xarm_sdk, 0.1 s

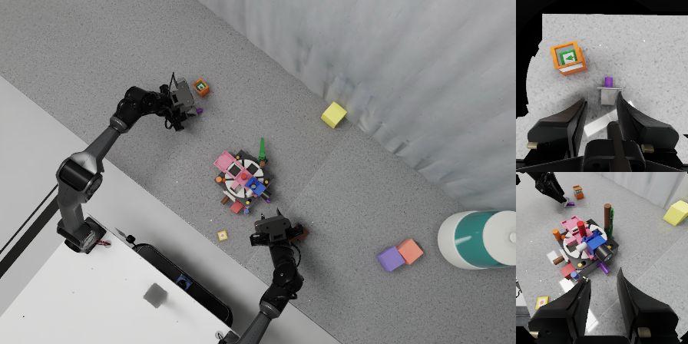R 385 -142 122, 48 60 -64, 78 -63 0, 35. L 491 268 43, 41 -22 -89, -52 -86 -2, 42. Camera 274 -165 1503, 13 9 -99, 61 -79 1
right.set_servo_cartesian([385.4, -142.0, 121.7, 179.6, -50.2, 51.4])
right.set_gripper_position(303)
left.set_servo_cartesian([490.9, 268.1, 42.8, -178.4, -27.7, -31.8])
left.set_gripper_position(363)

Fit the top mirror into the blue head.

right.set_servo_cartesian([385.4, -142.1, 121.6, 179.8, -50.2, 51.2])
right.set_gripper_position(299)
left.set_servo_cartesian([492.7, 261.0, 42.2, -180.5, -29.0, -30.2])
left.set_gripper_position(365)
